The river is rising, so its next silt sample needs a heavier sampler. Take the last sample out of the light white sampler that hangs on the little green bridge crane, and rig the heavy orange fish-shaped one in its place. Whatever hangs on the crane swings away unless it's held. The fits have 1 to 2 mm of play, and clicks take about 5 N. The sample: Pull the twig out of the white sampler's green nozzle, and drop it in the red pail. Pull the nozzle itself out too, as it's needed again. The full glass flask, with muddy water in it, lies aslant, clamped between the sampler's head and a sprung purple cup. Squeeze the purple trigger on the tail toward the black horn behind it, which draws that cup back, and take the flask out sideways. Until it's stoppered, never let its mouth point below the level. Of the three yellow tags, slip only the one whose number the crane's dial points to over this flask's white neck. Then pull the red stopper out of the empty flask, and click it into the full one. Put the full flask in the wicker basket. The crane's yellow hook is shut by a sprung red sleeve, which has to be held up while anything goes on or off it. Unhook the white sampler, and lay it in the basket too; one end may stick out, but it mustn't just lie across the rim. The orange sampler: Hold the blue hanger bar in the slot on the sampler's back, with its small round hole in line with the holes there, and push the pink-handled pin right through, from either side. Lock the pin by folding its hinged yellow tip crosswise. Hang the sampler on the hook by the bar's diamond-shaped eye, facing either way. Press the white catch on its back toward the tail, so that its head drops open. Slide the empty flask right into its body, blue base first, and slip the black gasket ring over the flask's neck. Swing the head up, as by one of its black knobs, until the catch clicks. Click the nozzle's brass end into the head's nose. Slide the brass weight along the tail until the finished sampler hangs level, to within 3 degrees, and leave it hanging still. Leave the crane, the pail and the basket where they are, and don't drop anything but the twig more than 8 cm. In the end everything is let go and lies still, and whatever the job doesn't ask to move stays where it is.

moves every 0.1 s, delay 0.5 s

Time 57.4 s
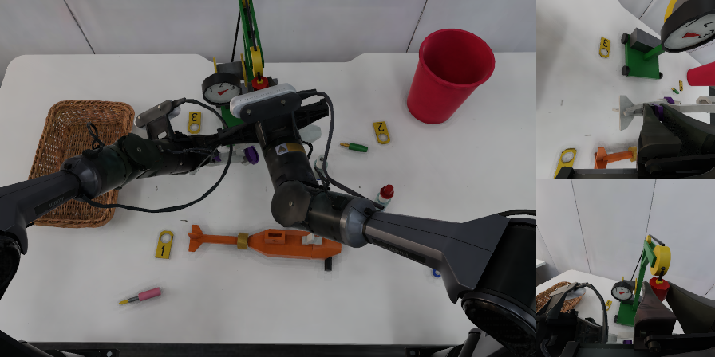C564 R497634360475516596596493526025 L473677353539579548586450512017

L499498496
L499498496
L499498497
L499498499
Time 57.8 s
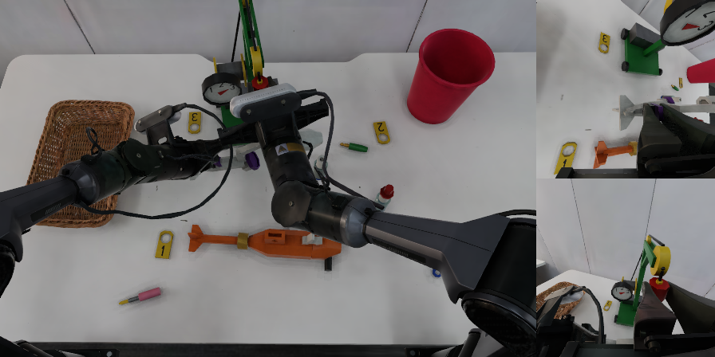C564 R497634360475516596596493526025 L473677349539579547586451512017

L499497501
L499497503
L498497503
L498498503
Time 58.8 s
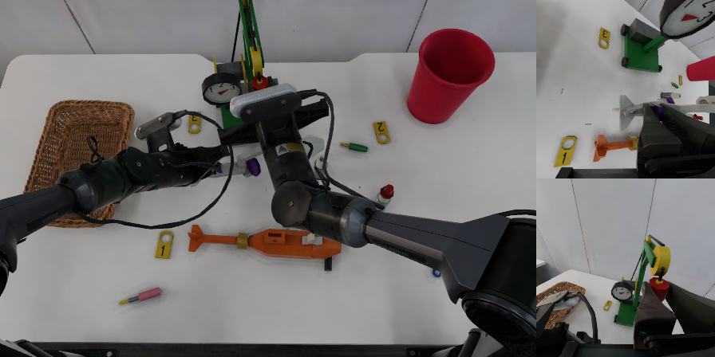C564 R497634360475516596596493527025 L474677347539579547586451512017

hold
R500500500501500500538 L500502491
R500500500501500500538 L500504483499499500490
R500500501500501500530 L488505478495494497490
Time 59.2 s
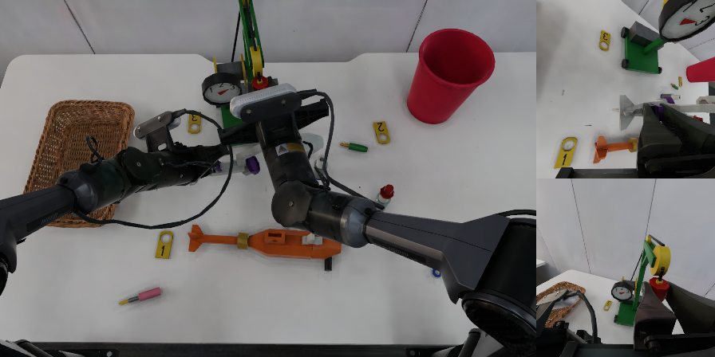C564 R497634360475516596596493527025 L473677347539579548586451512017

R501505502499501500510 L477504478491488493490
R504505494 L465504482487481489490
R506504485 L458504485484476487490
R510505476 L456504486483474486490
R514505472498500500500 L455505485482473485490
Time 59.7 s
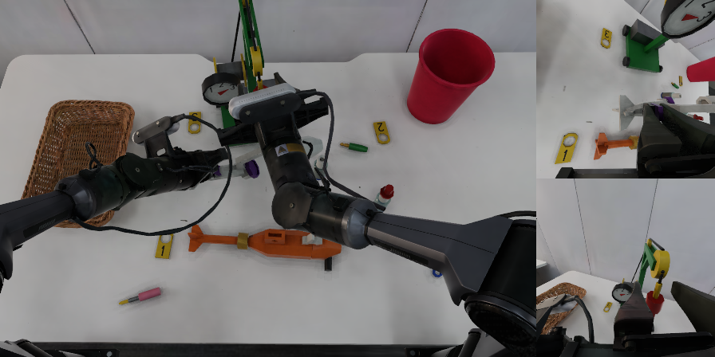C564 R497632359474514596596492527056 L473677344538579548586450513017

R527518480498497498500 L456505484482474485490
R538532489497495496500 L456506483482474485490
R549546494496492495500 L458506484483474485490
R554554495495489494500 L460506484483475484490
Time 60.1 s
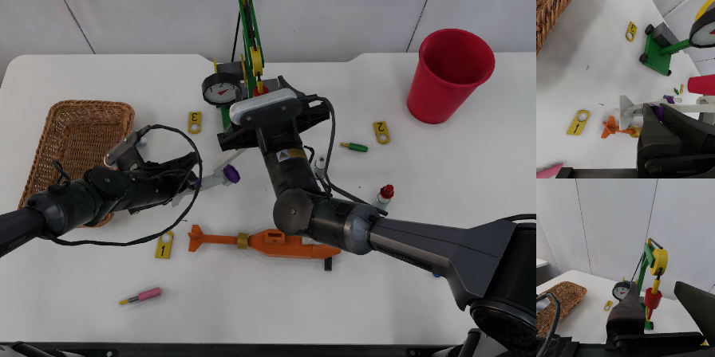C564 R497632356474514595596491528062 L461678338536581546574445538017

R556557492493487493500 L464505491484475483490
R556557489491487493500 L467503496484476482490
R556557486490487494500 L469503500484476482490
R556556483489487495500 L470504504485476481490
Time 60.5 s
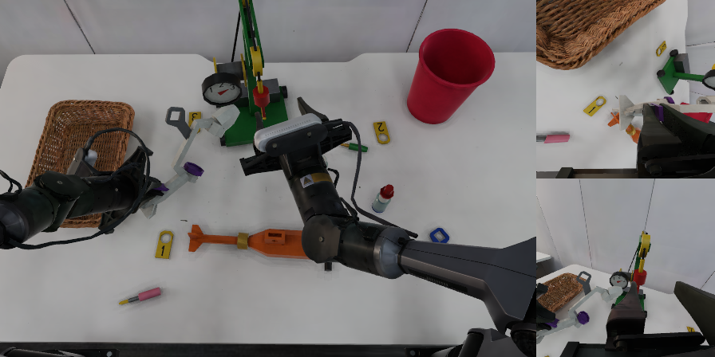C564 R507638349471516594594489531062 L445678335534583544547444569017

R556555480488486496500 L470503505485476480490
R555556477486484497500 L469502505485476479490
R553557472485483499500 L470500507485476478490
R552557468485482500500 L471500507486477477490
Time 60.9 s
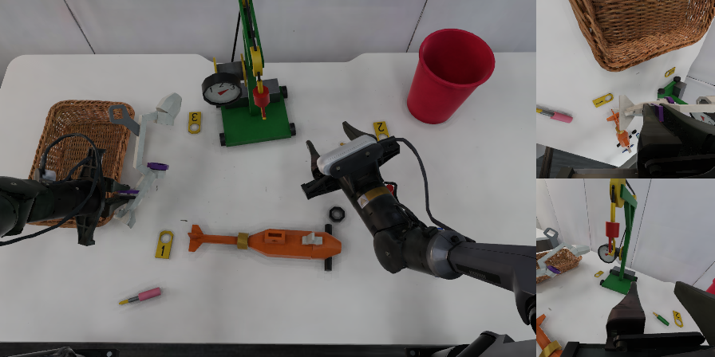C564 R528656347462525589589484543062 L432679333536584542513452587017

R543553469487483501500 L472498508487479477490
R537549471488484501500 L473497509488479477490
R526539478491488501500 L478501508490483480490
R519531484493491501500 L483507506491487483490
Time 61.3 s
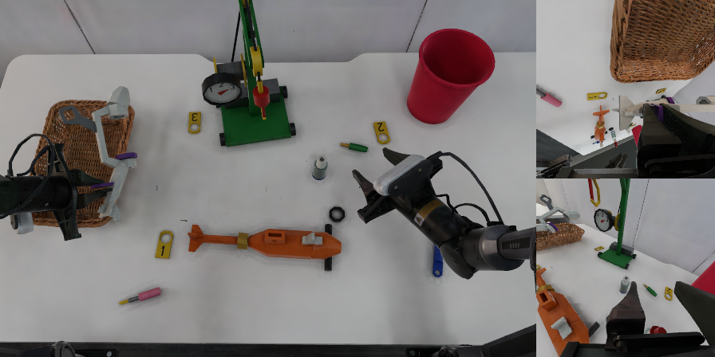C564 R546671343453536581582484555062 L421680336539582541480464591017

R511520490495496501500 L491518502494493487490
R507513494496499500500 L497526501497496491490
R504508496497501500500 L502528500499499494490
R503507498497501500500 L503527499500501496490
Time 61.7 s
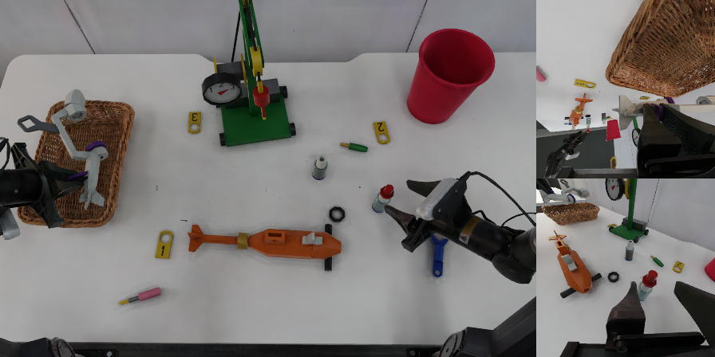C564 R563690333438548562568494573062 L409679340546578543446487583017

R504507498497502500500 L503518498500501497490
R504507499497502500500 L503510497
R503505499 L503504497
R502503500 L504502496500502498490
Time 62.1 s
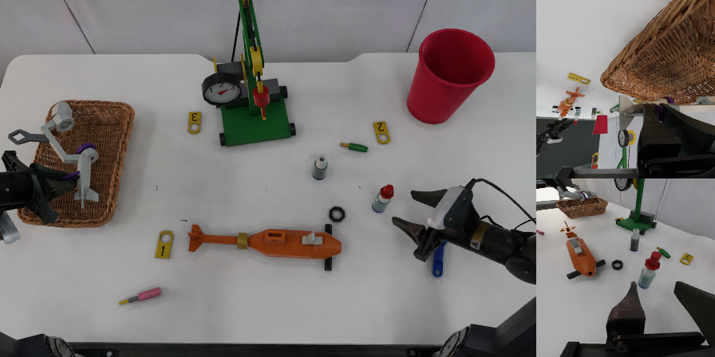C564 R566694330434549556563497577062 L404684341550576543436498577017

R501501500 L504503496499502497490
L504503496499502497490
L504502497500502497490
L504500498
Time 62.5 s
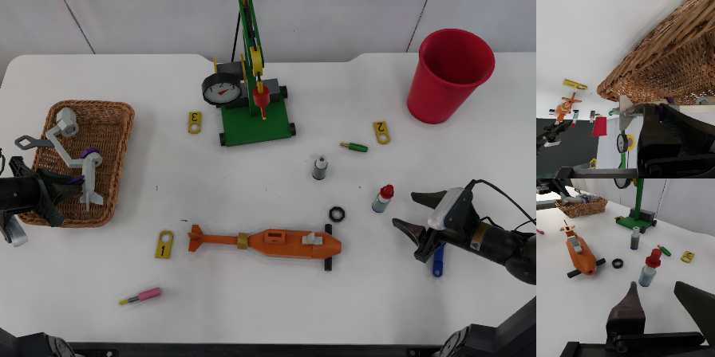C564 R566695330434550556564498577062 L404690342550575543436499576017

L503499498
L502499499
hold
hold
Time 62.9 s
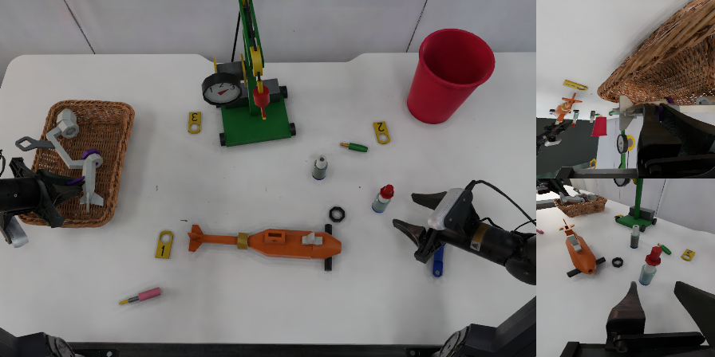C564 R566696329434551556564499577062 L404690342551575543436499577017

L500503500
L500506500
L500505500
L500506500
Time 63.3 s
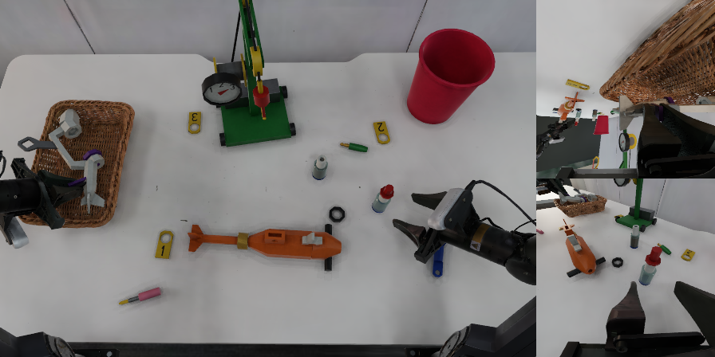C564 R566696329434551556564499577062 L405690341552574543437500578017

L499507501
L498507501
L498508501
L497507501
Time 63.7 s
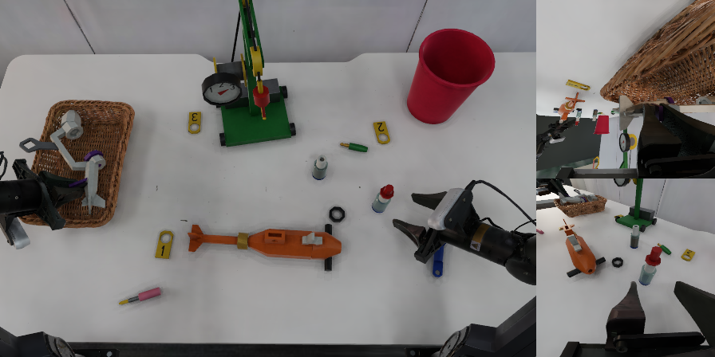C564 R566696329434551556564499577062 L405691341553573542437501578017

L497507501
L497507501
L497507501
L498505500
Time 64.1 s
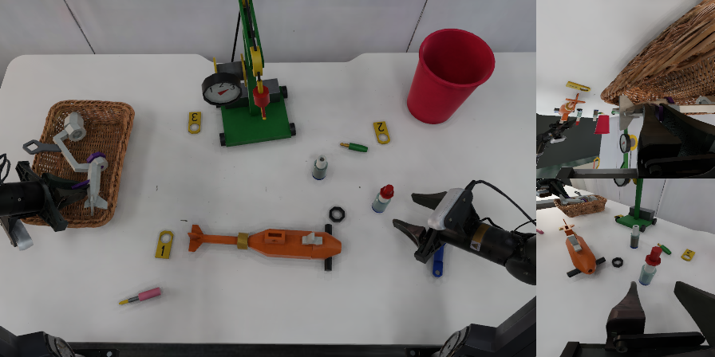C564 R566696329434551556564499577062 L406693341554573542438501578017

L498504500
L498504500
L498504500
L498504500
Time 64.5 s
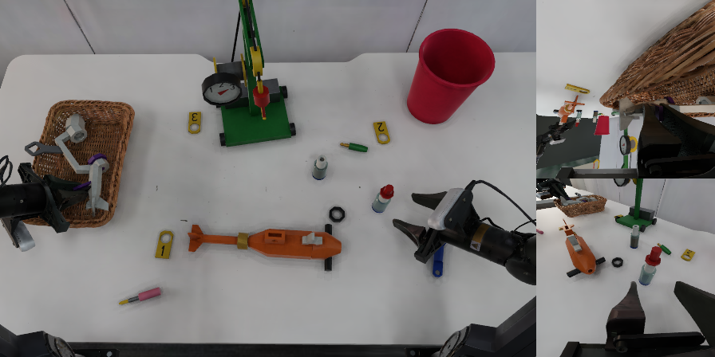C564 R566696329434551556564499577062 L406695341554573542438501578017

L498504500
L497504500
L500500500500500500490
hold
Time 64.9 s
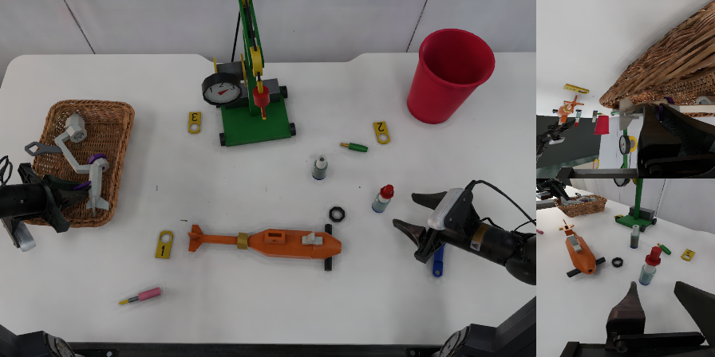C564 R566696329434551556564499577062 L406695341554572543437501578017

hold
hold
L500500500500500500532
L500500500500500500532
L500500500500500500524
L502499499499501499505
L502499499
L502499499
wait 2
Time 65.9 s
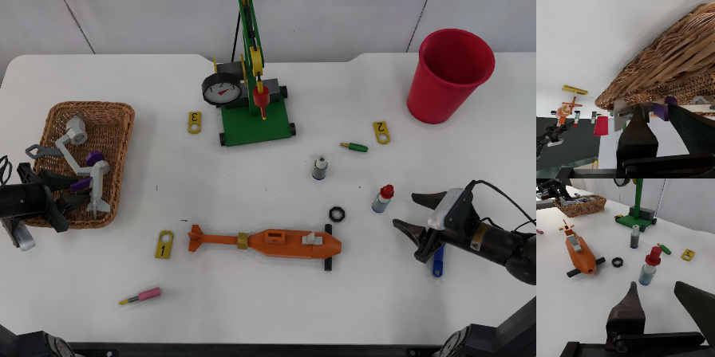C564 R566696329434551556564499577062 L405695342553573543437500578045

hold
hold
hold
L496493496
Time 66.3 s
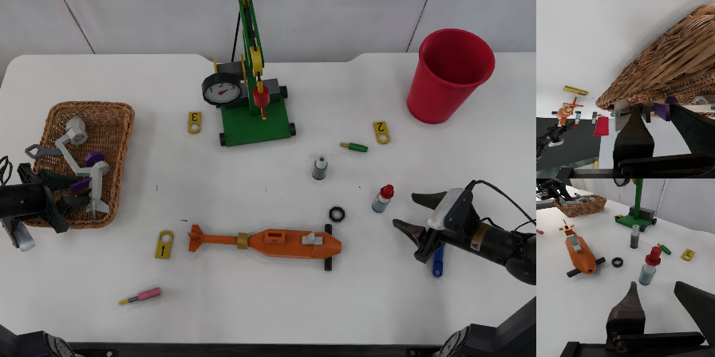C564 R566696329434551556564499577062 L405695341553573543437500578048

L491487492
L486480489501500501500
L481474488502501502500
L487477494503507508500
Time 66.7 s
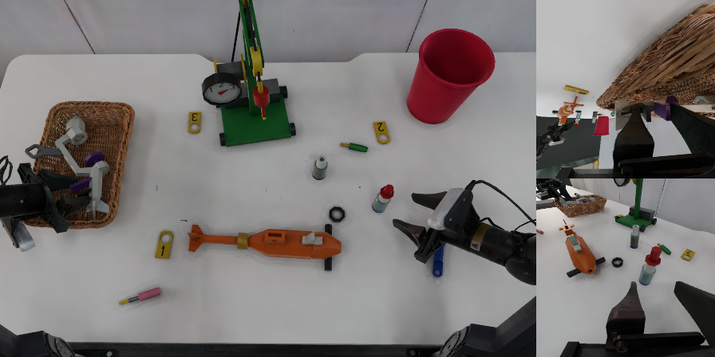C564 R566696329434551556564499577062 L405695341554573543437501578048

L495482500505513512500
L503486507507519517500
L508487511508524520500
L509488513510527522500
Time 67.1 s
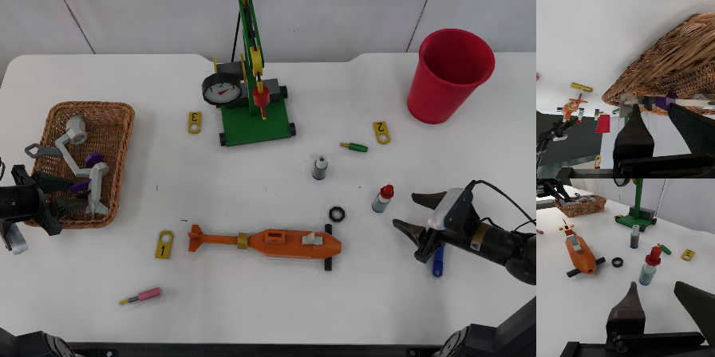C564 R566696329434551556564499577062 L403691338555573542438502578048

L508488515511528524500
L510490519510528524500
L512491524509528524500
L517497529508528525500
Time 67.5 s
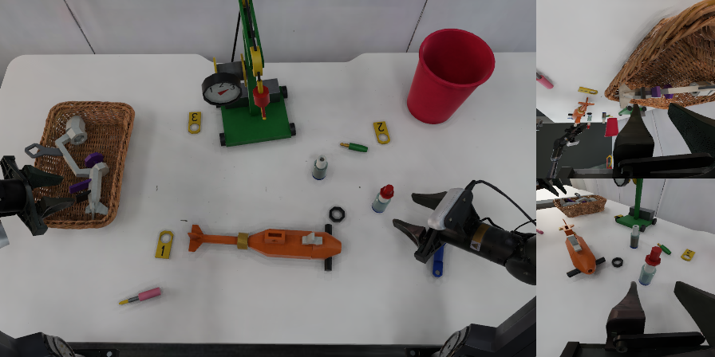C564 R566696329434551556564499577062 L402686338552577537450492586048

L520502533508528525500
L523506536509527525500
L524510537509526524500
L525508538510526523500
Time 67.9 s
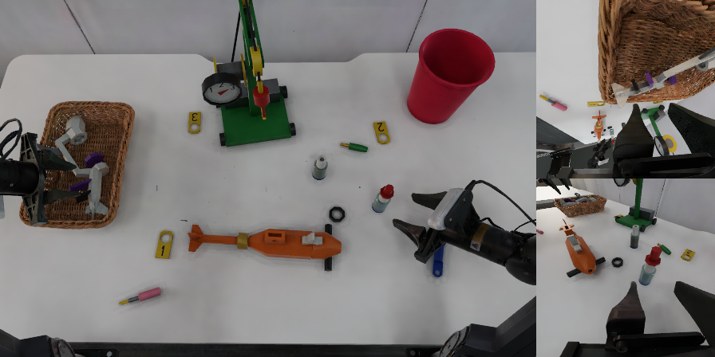C564 R566696329434551556564499577062 L406683342546584529479478595048

L527506539510527523500
L529502540511527522500
L530500540512528522500
L532500541512528521500
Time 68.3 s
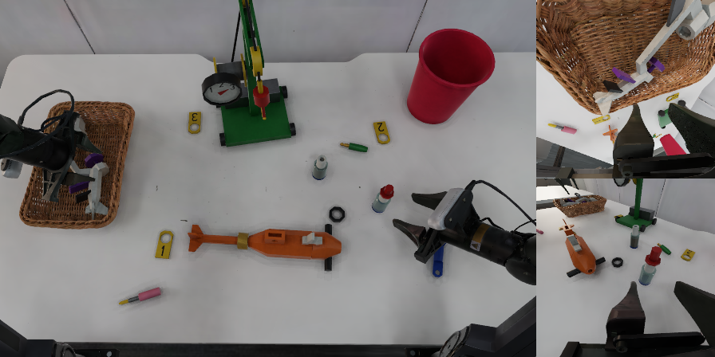C564 R566696329434551556564499577062 L415684352531593521524471593048

L534499541513528521500
L536505542514528520500
L538511544515529519500
L540518546515530517500
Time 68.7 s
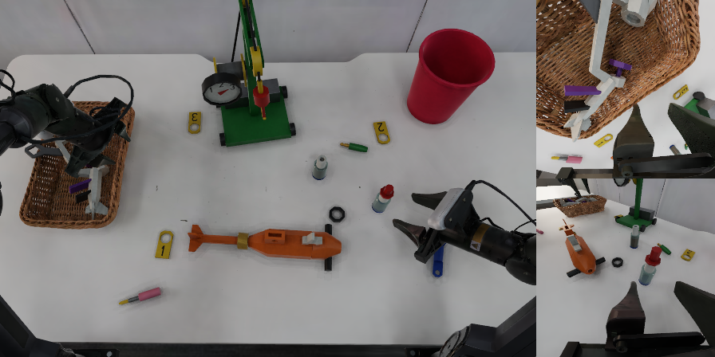C564 R566696329434551556564499577062 L425687362514597521559474577048

L543522548514531515500
L542519544514529512500
L541514539513527511500
L533505529512521508500
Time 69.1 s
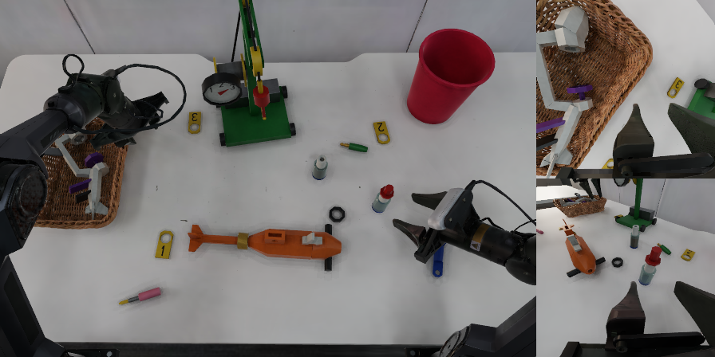C564 R566696329434551556564499577062 L436690374500596529585484551048

L528499522510517506500
L518495515507511503500
L511493510506506500500
L508493507504504499500
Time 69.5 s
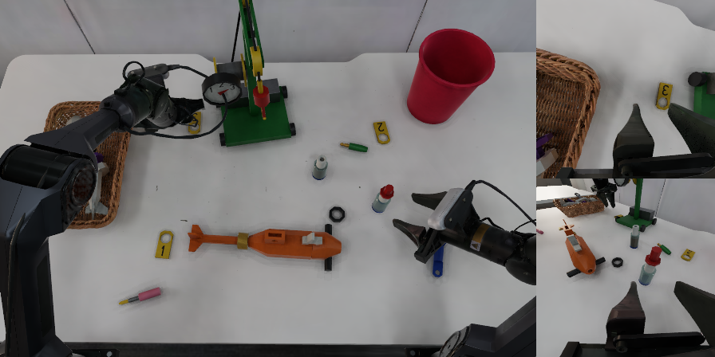C564 R566696329434551556564499577062 L448700387496592540598496520048

L506493507504503499500
L506493505504503499500
L506493505503502499500
L505494505503502499500
